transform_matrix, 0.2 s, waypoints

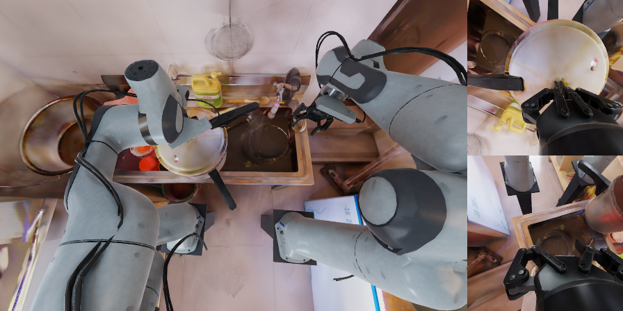R 415 -243 235, -43 30 -85, 29 94 19, 87. L 334 230 293, -1 0 -100, -58 81 0, 9. Camera 83 20 911, 28 4 -96, 7 -100 -2
right matrix: -0.856 0.290 -0.428 0.415 0.168 0.939 0.300 -0.243 0.489 0.185 -0.852 0.235; gripper: 0.087
left matrix: -0.812 -0.583 -0.006 0.334 -0.583 0.812 -0.004 0.230 0.007 0.000 -1.000 0.293; gripper: 0.009

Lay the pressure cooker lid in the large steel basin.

right matrix: -0.857 0.290 -0.426 0.415 0.166 0.938 0.305 -0.243 0.488 0.191 -0.852 0.235
left matrix: -0.816 -0.577 0.000 0.333 -0.577 0.816 0.005 0.230 -0.003 0.004 -1.000 0.302; gripper: 0.000
